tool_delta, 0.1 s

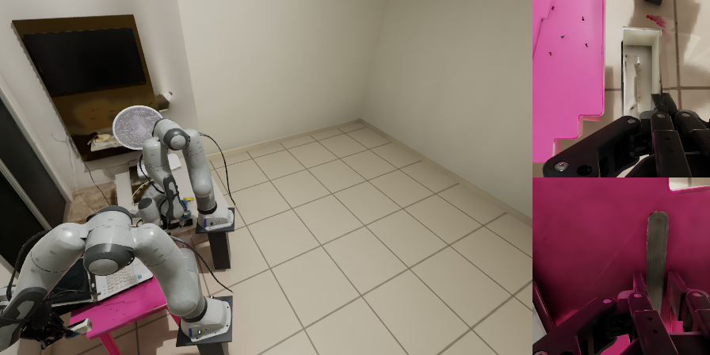R -598 1227 930, 0 100 0, 96 0 29, 23. L -753 1074 413, 41 89 19, 42 -1 -91, 2. Camera 1240, 0 62 79, 100 0 0

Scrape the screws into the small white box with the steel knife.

R500500500500500500498 L500500500500500500498
